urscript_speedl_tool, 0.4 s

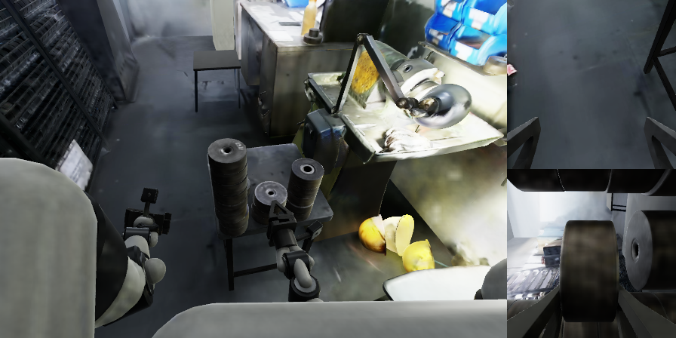R 84 584 445, -19 2 98, 0 100 -2, 41. L -316 724 505, -12 66 74, 98 18 0, 89. Base. Camera 723, 3 69 72, 100 -4 0

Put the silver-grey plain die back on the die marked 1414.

speedl(in_tool([-0.001, 0.020, 0.017, 0.01, 0.00, 0.00]), a=5) # right
rq_move(177) # right
speedl(in_tool([0.000, 0.000, 0.000, 0.00, 0.00, 0.00]), a=5) # left
rq_move(2) # left
set_base([0.000, 0.000, 0.000])
